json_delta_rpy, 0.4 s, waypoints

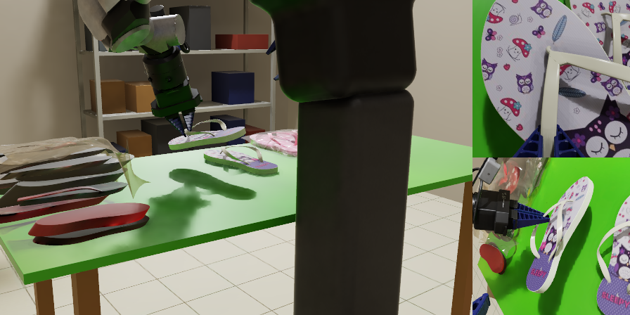R 409 -240 272, 26 79 -55, 39 -61 -69, 103. L 451 13 110, 27 -44 -86, -46 -84 29, 10. Camera -648 695 347, 77 -59 -23, -61 -79 0

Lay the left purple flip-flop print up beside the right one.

{"right": {"position": {"x": 6.6, "y": -13.9, "z": 2.7}, "rotation": {"roll": -1.6, "pitch": 1.2, "yaw": -0.3}}, "left": {"position": {"x": 17.2, "y": -10.5, "z": -28.3}, "rotation": {"roll": 10.1, "pitch": -9.2, "yaw": -10.9}, "grip": 0.00}}
